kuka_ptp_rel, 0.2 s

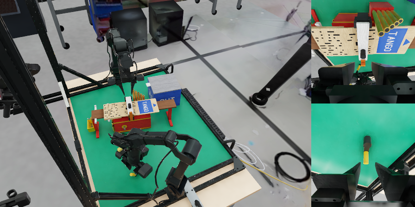R joints 38 81 49 -57 -8 102, -159 -300 69, -13 -7 -99, 45 -89 0, 35. L joints -5 101 105 -67 3 8, -47 42 246, -10 -45 -89, 97 -23 1, 34. Camera -272 -810 1052, 29 64 -71, 91 -41 0

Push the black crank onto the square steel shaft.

R: PTP_REL {A1 0.10, A2 0.11, A3 0.14, A4 -0.06, A5 0.23, A6 0.00}
R: GRIP(36.0)
L: GRIP(34.4)
